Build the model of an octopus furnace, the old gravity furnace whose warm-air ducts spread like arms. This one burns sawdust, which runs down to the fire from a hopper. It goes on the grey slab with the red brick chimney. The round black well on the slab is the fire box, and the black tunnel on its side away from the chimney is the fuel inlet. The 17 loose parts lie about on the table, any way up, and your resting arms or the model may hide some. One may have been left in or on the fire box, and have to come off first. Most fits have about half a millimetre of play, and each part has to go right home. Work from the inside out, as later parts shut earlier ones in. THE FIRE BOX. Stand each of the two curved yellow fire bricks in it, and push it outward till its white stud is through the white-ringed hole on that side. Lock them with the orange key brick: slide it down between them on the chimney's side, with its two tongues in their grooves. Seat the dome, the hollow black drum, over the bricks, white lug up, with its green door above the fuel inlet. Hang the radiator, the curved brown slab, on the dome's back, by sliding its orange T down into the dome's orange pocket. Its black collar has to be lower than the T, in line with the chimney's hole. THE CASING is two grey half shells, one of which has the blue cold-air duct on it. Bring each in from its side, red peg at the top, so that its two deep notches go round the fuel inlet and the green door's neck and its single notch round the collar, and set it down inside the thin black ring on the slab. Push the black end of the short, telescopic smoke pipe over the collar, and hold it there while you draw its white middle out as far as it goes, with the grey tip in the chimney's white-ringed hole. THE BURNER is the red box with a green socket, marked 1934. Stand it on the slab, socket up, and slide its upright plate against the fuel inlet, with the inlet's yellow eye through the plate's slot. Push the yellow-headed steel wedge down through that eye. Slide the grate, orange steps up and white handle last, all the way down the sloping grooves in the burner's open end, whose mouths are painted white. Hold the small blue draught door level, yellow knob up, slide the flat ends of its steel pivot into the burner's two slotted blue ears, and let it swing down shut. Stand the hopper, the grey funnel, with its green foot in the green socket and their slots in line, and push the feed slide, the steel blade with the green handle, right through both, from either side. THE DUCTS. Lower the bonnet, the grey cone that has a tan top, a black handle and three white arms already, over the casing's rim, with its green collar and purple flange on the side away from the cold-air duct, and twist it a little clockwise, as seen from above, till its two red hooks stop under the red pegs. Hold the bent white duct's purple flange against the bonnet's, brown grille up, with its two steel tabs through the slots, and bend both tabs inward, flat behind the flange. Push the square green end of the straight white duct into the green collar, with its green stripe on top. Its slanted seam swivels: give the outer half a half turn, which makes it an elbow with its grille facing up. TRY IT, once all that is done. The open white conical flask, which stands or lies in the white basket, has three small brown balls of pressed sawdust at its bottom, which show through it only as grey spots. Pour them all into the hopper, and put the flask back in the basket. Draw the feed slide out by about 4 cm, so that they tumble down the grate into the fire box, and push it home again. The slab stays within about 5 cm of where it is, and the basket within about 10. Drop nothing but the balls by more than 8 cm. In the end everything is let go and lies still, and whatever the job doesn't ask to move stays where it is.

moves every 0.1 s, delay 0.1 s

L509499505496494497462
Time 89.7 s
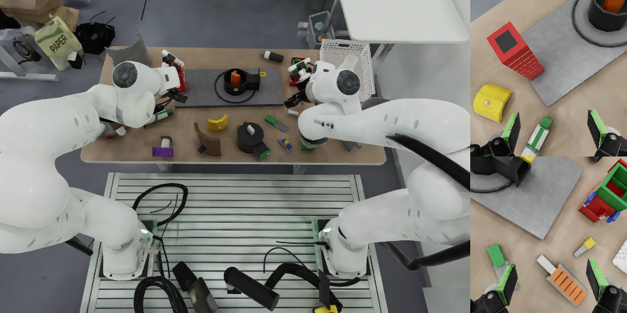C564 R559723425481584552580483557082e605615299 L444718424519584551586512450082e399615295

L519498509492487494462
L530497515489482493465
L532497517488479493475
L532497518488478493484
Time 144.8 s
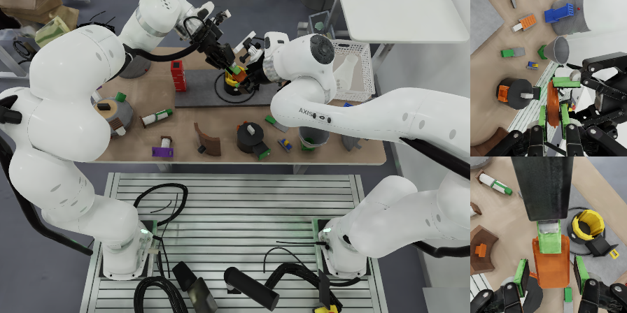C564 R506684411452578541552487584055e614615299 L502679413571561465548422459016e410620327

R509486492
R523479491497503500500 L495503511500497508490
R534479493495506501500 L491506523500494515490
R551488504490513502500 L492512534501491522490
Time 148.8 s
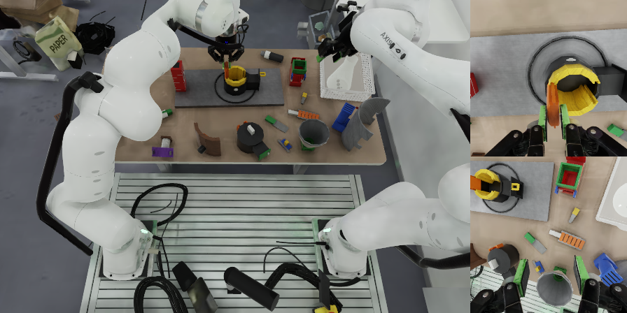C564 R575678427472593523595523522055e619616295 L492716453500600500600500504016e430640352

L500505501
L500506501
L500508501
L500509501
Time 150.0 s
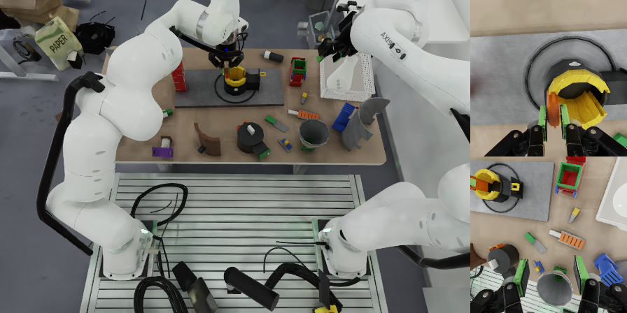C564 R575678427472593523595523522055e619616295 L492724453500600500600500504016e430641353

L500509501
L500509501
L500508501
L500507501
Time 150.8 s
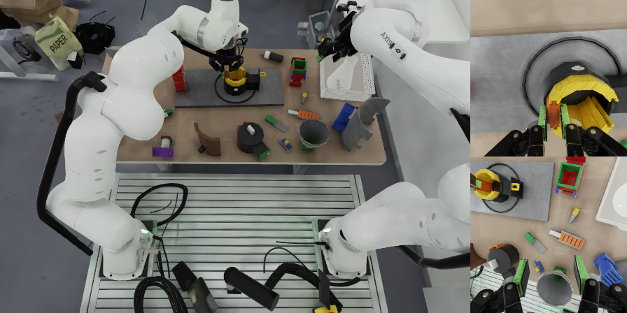C564 R575678427472593523595523522055e619616295 L492729453500600500600500504016e430642353

L500506500
L500500500
hold
hold
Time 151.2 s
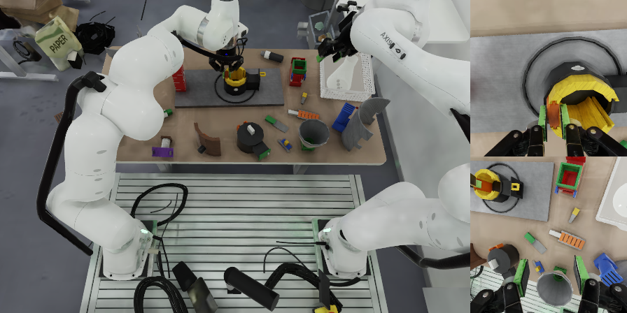C564 R575678427472593523595523522055e619616295 L492729453501600500600499504016e430641353

hold
L500500500500500500524
L500501500500500500524
L500500500500500500524
L500500500500500500515
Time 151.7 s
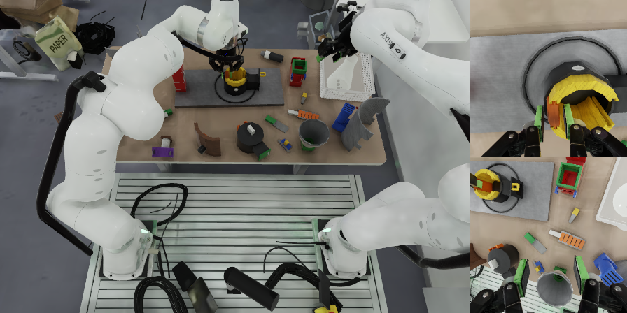C564 R575678427472593523595523522055e619616295 L492729453501600500600499504029e430641353

R486508490501498499485 L500489500500500500506
R472516480501495497485 L500478500
R457524470502493495489 L486466494501497498500
R455526468503492495500 L474463489502493496500
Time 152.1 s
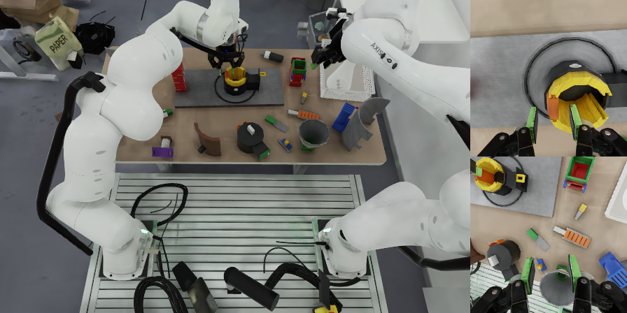C564 R565684420474594522594519529040e619617292 L491722453501600501600499505040e427637349

R453527466503492495500 L458465482504490494500
R453527466502492495500 L454467479504489493500
R453526466502492495500 L453470477504488492500
R453526467502492495500 L453469479504488492500
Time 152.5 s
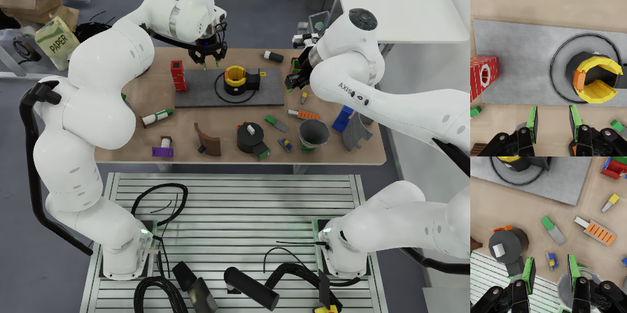C564 R548693407478595521591512540040e619617289 L475708447508599506598491519040e418626337

R453527467502492495500 L454469479504489492500
R453526468502492495500 L454469478503489492500
R453528470502492496500 L454469480503489492500
R454530470502492496500 L453469480503489491500
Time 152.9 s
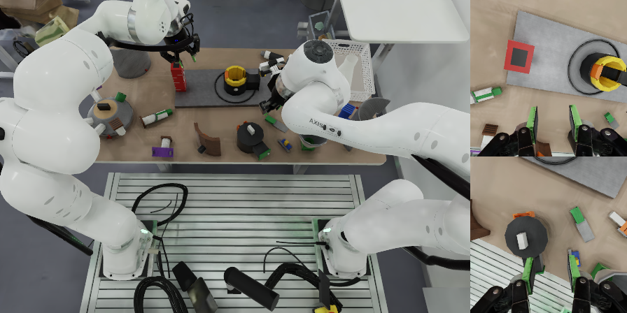C564 R528704392483596521586504551040e615616290 L456694438518597514592479534040e406617317

R468530483501495497500 L454469479503489491500
R483528496 L453469479502489491500
R497516505 L464475484501491493500
R499505501 L475482488501494494500
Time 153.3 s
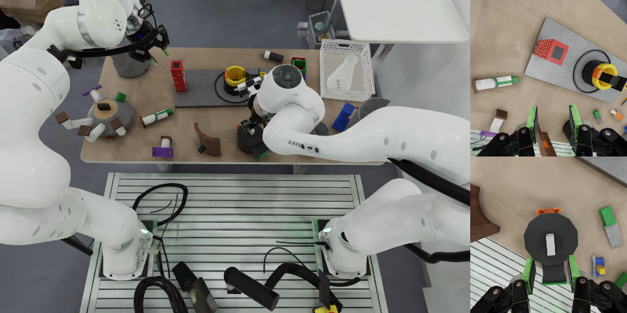C564 R517716386486597521583500556040e609615295 L436681430527594521581466547040e397615300

R499497499 L491494495500497497500
R500498499 L498499498
hold
hold
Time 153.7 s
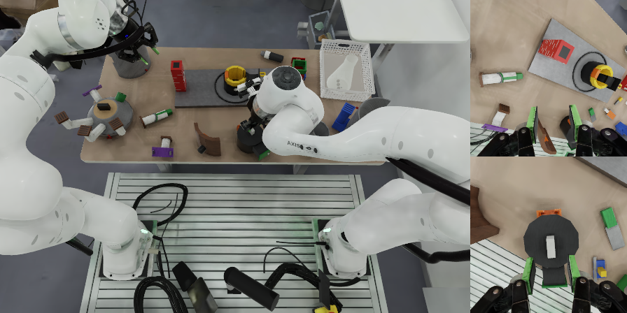C564 R517717386485597521583500556040e608615295 L432678427529593522578463550040e395615294

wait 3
R500508501500499500500
R499517503
R497522505
R495521507
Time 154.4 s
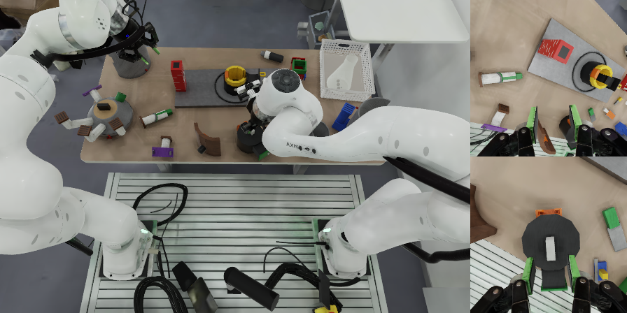C564 R517721386485597521582500557040e607615297 L432678428529593522578463551040e395615295

R497514505
R498512504
R499507502
R499505502
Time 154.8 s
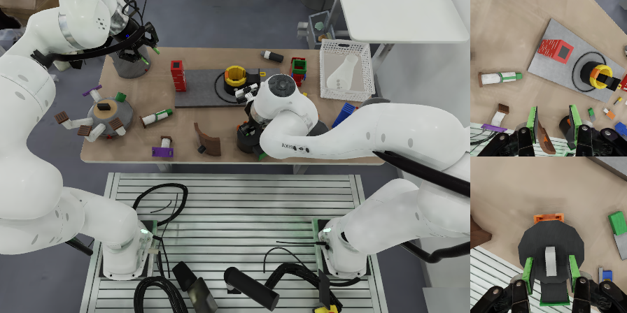C564 R516726388485597521582500557040e604615300 L432678428529593522578463551040e395615295

R499502502500499500460
R499501501500499500460
R499501501500500500464
R499501501500500500474
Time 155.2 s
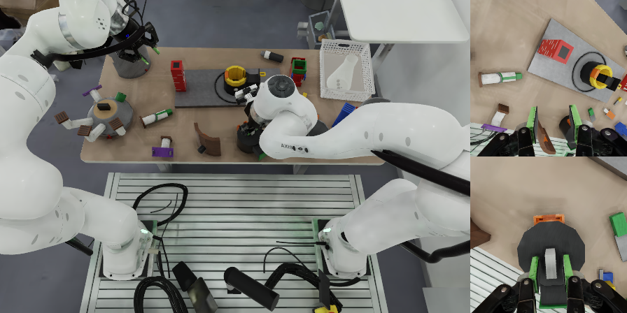C564 R516727388485597521582500558022e603615301 L432678428529593522578463551040e395615295

R499501501500500500483
R499501501500500500488
R500501501500500500488
R500501501500500500488
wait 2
R500495500
R500489500
R499479506500497499490
